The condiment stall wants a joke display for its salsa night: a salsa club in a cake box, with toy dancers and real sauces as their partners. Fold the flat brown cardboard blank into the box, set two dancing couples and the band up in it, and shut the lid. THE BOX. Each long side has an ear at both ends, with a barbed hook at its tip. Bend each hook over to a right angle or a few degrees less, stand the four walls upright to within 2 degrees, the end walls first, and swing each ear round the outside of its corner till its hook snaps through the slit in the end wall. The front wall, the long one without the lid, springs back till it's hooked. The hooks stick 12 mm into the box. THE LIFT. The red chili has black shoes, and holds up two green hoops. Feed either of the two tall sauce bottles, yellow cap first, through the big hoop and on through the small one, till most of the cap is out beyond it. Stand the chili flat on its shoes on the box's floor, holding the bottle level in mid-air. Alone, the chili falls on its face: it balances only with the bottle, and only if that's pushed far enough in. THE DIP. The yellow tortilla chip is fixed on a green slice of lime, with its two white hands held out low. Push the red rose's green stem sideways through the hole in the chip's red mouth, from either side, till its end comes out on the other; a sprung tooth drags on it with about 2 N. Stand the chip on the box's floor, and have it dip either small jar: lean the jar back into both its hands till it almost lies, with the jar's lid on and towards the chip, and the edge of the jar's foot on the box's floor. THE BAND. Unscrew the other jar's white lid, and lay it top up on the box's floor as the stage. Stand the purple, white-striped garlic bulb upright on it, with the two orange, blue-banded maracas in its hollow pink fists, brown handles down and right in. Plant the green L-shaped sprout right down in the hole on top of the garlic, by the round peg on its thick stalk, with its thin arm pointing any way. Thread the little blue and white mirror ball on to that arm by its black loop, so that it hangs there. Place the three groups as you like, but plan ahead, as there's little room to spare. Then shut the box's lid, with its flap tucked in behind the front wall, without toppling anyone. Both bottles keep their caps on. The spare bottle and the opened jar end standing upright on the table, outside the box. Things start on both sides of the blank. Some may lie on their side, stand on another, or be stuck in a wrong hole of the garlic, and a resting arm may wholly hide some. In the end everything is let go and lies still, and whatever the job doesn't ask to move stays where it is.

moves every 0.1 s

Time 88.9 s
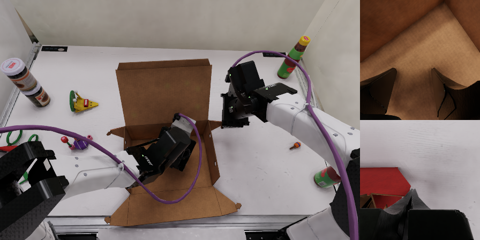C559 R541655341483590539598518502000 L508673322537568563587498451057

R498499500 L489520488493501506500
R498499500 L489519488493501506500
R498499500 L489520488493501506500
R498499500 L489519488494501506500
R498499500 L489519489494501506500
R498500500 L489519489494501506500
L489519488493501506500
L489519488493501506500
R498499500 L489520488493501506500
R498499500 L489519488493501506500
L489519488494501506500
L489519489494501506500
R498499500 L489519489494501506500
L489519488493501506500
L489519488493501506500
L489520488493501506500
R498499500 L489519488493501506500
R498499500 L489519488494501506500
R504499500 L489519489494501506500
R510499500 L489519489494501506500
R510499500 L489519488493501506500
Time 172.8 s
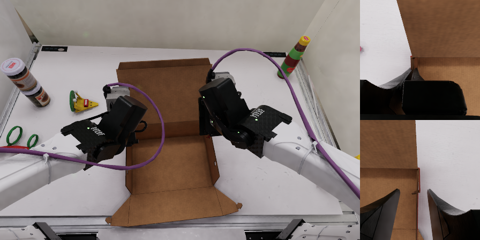C559 R528639334490574567599504511043 L469652329494573569599498511005

R503498502
R503500501
R503500501
R503500501 L499501499
R503500501 L499501499
R503500501
R506509493500501499495 L498501499
R509517485500501499495 L498500499
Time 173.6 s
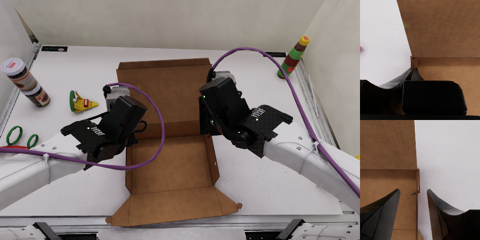C559 R528639334490573567599504511041 L469652329494573569599498511005

R512526477500501499491 L498500499
R513532474499501499495 L499501499
R508525482 L499501499
R504524491 L498500499
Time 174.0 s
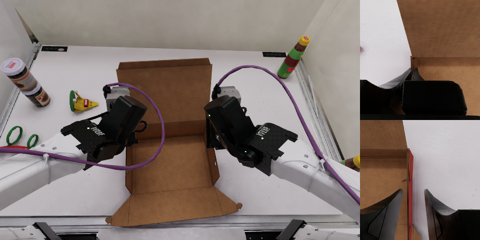C559 R532645327491574567599503510034 L469652329494573569599498511005

R502523496 L498500499
R501522496 L498500499
R501522496 L499501499
R500519499 L498501499
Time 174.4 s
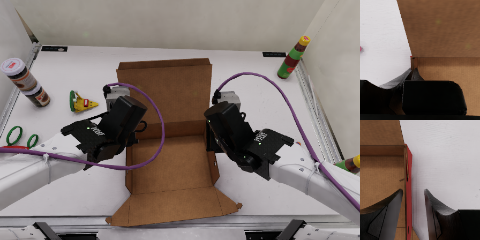C559 R533649327491573567600503509034 L469652329494573569599498511005

R500521499 L498501499
R501520498 L498500499
R501518501 L498500499
R502517504 L498500499
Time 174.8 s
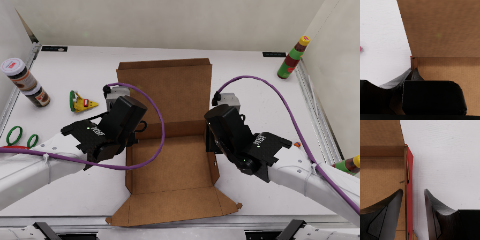C559 R532650327490572569599505510034 L469652329494573569599498511005

R502517505 L498501499
R502517505498500498500
R502516504498499498500
R503514502498499498500
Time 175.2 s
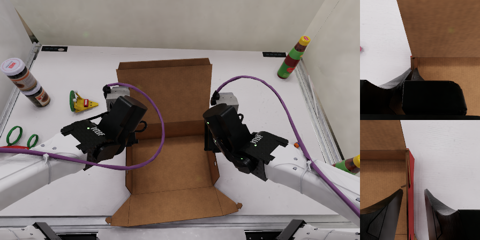C559 R531651328490572569599505509034 L469652329494573569599498511005

R503513501498499498500
R503513500497499497500
R503514499497499497500
R503514499497499497500
R503513499497499497500
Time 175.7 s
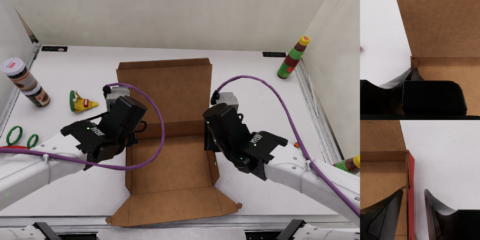C559 R531651329490572569599505509034 L469652329494572569599498511005

R503513499497499498500
R503513499497499498500
R503513499497499498500
R503513499497499497500
R503513499497499497500
R503512499497499498500
R503510499498499498500
R503509499498499498500
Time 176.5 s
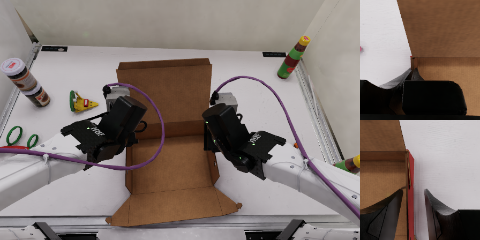C559 R531652329491572569599505509034 L469652329494572569599498511005

R503509499498499498500
R503509499498499498500
R503509499498499498500
R503509499498499498500
R503509499
R503508498
R504507497
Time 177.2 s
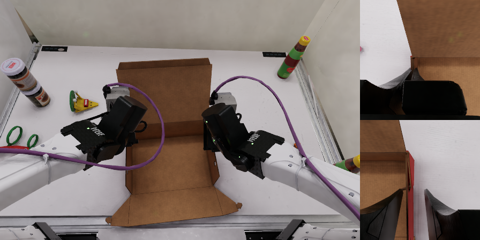C559 R531653329490572568599504510034 L469652329494572569599498511005

R504506497
R504506497
R504506497
R504506496
R504506497
R503505497
R503504497
